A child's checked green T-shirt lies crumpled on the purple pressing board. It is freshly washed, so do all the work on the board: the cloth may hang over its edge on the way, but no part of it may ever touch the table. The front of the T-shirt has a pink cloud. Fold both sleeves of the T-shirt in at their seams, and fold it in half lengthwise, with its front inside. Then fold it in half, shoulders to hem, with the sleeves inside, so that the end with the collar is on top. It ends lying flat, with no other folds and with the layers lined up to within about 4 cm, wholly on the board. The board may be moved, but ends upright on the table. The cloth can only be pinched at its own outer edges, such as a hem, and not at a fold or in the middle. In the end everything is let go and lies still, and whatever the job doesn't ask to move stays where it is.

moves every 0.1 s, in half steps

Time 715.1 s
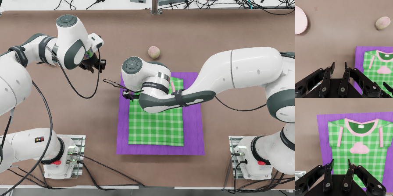C572 R483722320498600498600502494053e595615297 L431708356500600500600500499040e392593253

R420550521505496494500
R441554522505498494500
R461554523505500494500
R477538523508500493500
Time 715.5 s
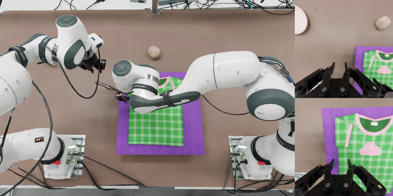C572 R474729320498600496600501495053e588624299 L431708355500600500600500499040e392593253

R487530523509500495500
R492524519509498495500
R495524519509498495500
R495522519508498496500
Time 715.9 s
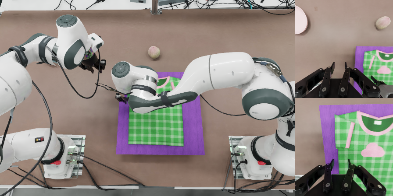C572 R474733320499600496600500495053e586626300 L431708355500600500600500499040e392593253

R492524519510498497500
R491524518510498497500
R491526518510498497500
R491524518510498497500
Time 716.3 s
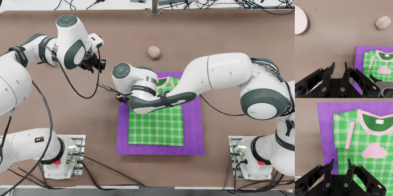C572 R474735320500600496600500495053e585627300 L431708355500600500600500499040e392593253

R491518518510498497500
R489512520510500497500
R489508520510500497500
R489506520511498499500
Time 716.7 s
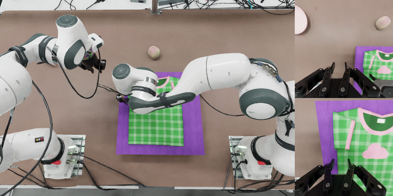C572 R474737321500600496600500495053e585628301 L431708355500600500600500499040e392593253

R491506518510498497500
R492506514508498499500
R494506508
R496504505
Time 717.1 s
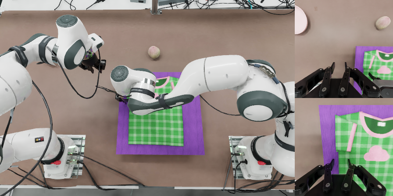C572 R473737322501600500600499495053e583629300 L431708355500600500600500499040e392593253

hold
hold
R503498502
R503498500
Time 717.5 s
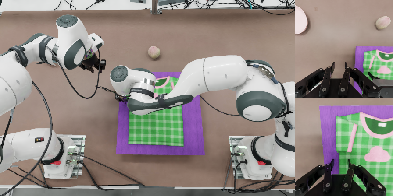C572 R473738323501600501600500495053e583630300 L431708355500600500600500499040e392593253

R504498498
R504498498
R504498498
R504498498
R504498498
R504498498
R504498498
R504498498
R504498498
R504498498
R504498498
R504498498
R504498498
R504496498
R504492498
R504492498498500499460
R504492498498500499460
R504494498498500499460
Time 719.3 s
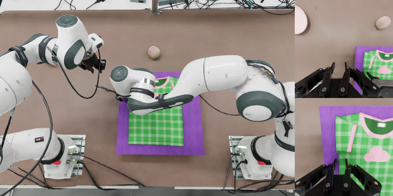C572 R473737323501600501600499495027e583629300 L431708355500600500600500499040e392593253

R501494498498500499465
R501494498499500502482
R501494498499500502488
R501496498499500502489
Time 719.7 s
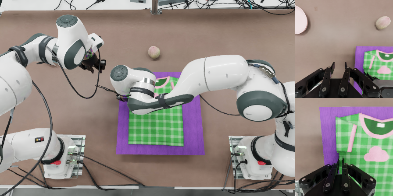C572 R473737323501600501600499495012e583629300 L431708355500600500600500499040e392593253

R501498498500500500489
R501500496
R501502496
hold
hold
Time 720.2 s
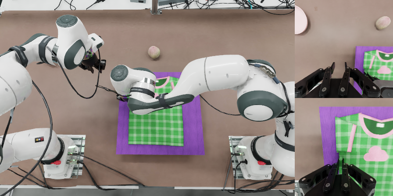C572 R473737323501600501600499495012e584629300 L431708355500600500600500499040e392593253

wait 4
R508472499499500502490
R517444498499500504490
R528418497499500507490
R530428498499500507490
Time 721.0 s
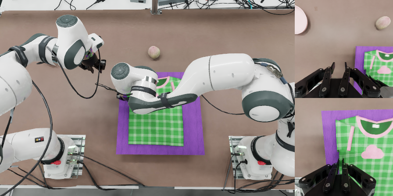C572 R474730322499600501600501494012e586625298 L431708355500600500600500499040e392593253

R537424499499498507490
R538426500499496507490
R537420499498496509490
R528438500498496509490
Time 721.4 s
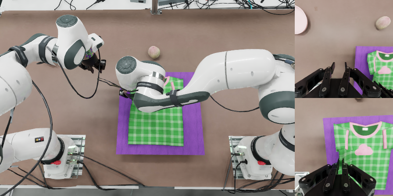C572 R479720322497600501600503494012e593617296 L431708355500600500600500499040e392593253

R534436499500496510490
R541434500500496513490
R548426497500496516490
R541442500500496513490
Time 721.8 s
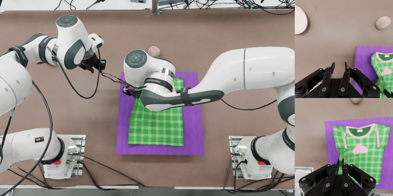C572 R483710322492600500599508494012e600609292 L431708355500600500600500499040e392593253

R553440501502496514490 L517500501500510500500
R557440499502496517490 L536502503500518500500
R564434500502496520490 L553502504500526500500
R554448502504496514490 L549502506498524499500
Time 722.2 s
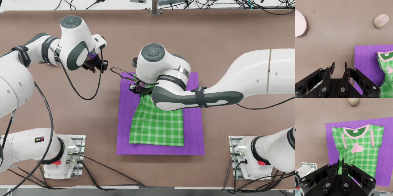C572 R492700321485599499599515494012e611601284 L434707355498600501600502493040e393593253

R564448503506496515490 L556506506498526496500
R568450501506496518490 L561512507497530495500
R577446500505496522490 L571514508494534495500
R565456505508498516490 L561514507495528493500
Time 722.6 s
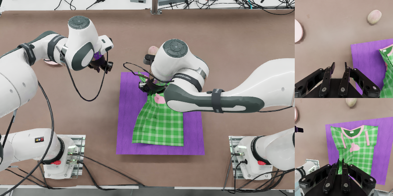C572 R501694320477597498597523494012e619595272 L440707355497600502598503481040e393593255

R575466506509498517490 L567514509495528493500
R579476504508498519490 L568516511495530493500
R589484504507498523490 L575516511495534493500
R574486510509498517490 L564514510495526493500
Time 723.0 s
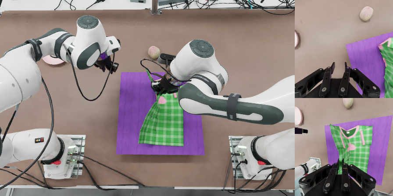C572 R512693320469595499595531493012e627592258 L447707355497600502595504469040e392593260

R573496507511498519490 L567516509495528493500
R570508499509498520490 L568516511495530493500
R575520496509496525490 L577516510495534493500
R558514498508496519490 L567514509495526493500
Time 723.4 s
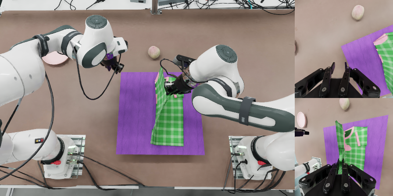C572 R522695320461592500592539493012e633592249 L452708356497600502591504459040e392593265

R552526498506496518490 L568516508495528493500
R545536498507496521490 L571516508495530493500
R545550498505496522490 L576516507495534493500
R534540499506496518490 L566516507495526493500
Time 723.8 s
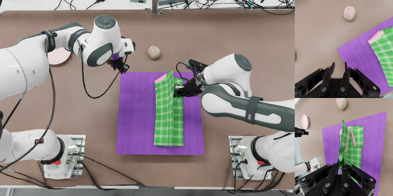C572 R532703320452588502587548493012e638592246 L460708357497600503585504447040e391593272

R532544498506496515490 L567518505493528492500
R525548497506496518490 L569518506494530495500
R527560498507494521490 L575518506494534495500
R519548502504494514490 L566518504494526495500
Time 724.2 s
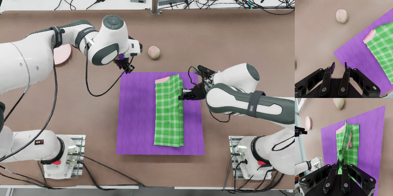C572 R538710319445583503583555494012e640592248 L466708358497600504579504438040e391594277

R516558505504494511490 L578518501492532494500
R507566508503496512490 L587520503491538495500
R498552509505496509522 L601520501491546495500
R494540511503496502522 L612522500490550497500
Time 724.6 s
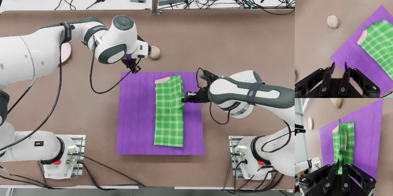C572 R543719318439579503579561494017e639591252 L477708358499600505566505425040e392597285

R501496511503496500529 L608524499490548497500
R508454509503496500518 L601526501488544498500
R519430508504496501506 L587528503488538498500
R533410501502496491500 L589528504490540500500
